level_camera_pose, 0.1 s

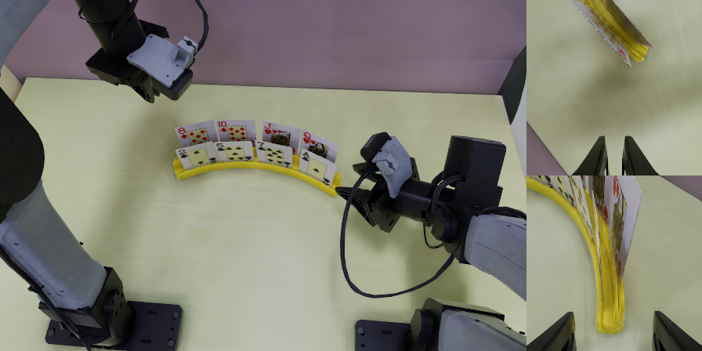R 123 548 273, -68 49 54, 62 -1 79, 49. L -191 438 377, 7 100 -5, -49 -1 -87, 12. Camera 611, -4 89 46, 100 4 0
R531637318432549554562499579049 L452610344507600495451499413012

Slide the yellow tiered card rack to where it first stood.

R528644319432550553562500578050 L452610344507600495451499413013
